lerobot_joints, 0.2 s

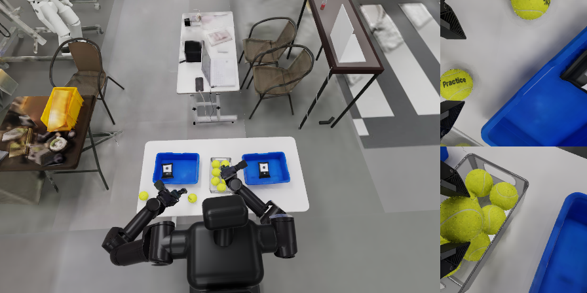R joints -22 -9 44 -83 -102 -18 -71, 479 -51 134, 34 5 -94, -85 -42 -33, 62. L joints 2 55 -31 -105 120 15 47, 343 255 105, 27 -20 -94, 57 -76 33, 82. Camera -81 14 1602, 46 -2 -89, -6 -100 0
{"right_j1.pos": -22.4, "right_j2.pos": -9.2, "right_j3.pos": 44.3, "right_j4.pos": -83.4, "right_j5.pos": -101.8, "right_j6.pos": -17.5, "right_j7.pos": -70.6, "right_grip.pos": 59, "left_j1.pos": 1.5, "left_j2.pos": 55.2, "left_j3.pos": -31.0, "left_j4.pos": -105.0, "left_j5.pos": 119.9, "left_j6.pos": 15.1, "left_j7.pos": 47.3, "left_grip.pos": 79}

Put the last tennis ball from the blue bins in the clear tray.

{"right_j1.pos": -26.7, "right_j2.pos": -3.1, "right_j3.pos": 48.3, "right_j4.pos": -69.8, "right_j5.pos": -104.0, "right_j6.pos": -19.6, "right_j7.pos": -63.6, "right_grip.pos": 49, "left_j1.pos": 4.2, "left_j2.pos": 50.7, "left_j3.pos": -31.3, "left_j4.pos": -109.6, "left_j5.pos": 117.9, "left_j6.pos": 7.2, "left_j7.pos": 52.5, "left_grip.pos": 80}
